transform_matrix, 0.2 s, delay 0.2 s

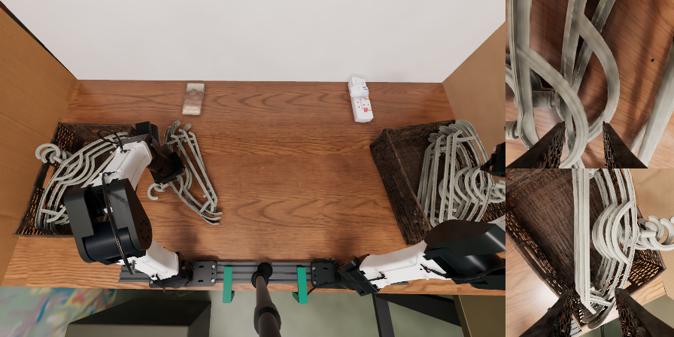R 253 -541 291, 19 -24 -95, -32 -93 17, 31. L 318 296 48, 6 -15 -99, 52 -84 16, 31. Camera 61 31 791, 36 1 -93, 1 -100 -1
right matrix: 0.927 -0.322 0.191 0.253 -0.274 -0.931 -0.240 -0.541 0.255 0.170 -0.952 0.291; gripper: 0.031
left matrix: 0.853 0.518 0.060 0.318 0.521 -0.840 -0.153 0.296 -0.029 0.162 -0.986 0.048; gripper: 0.031

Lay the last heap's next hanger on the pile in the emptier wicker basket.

right matrix: 0.927 -0.322 0.190 0.253 -0.274 -0.931 -0.239 -0.541 0.254 0.170 -0.952 0.291; gripper: 0.032
left matrix: 0.853 0.519 0.056 0.318 0.521 -0.841 -0.145 0.296 -0.029 0.153 -0.988 0.048; gripper: 0.000
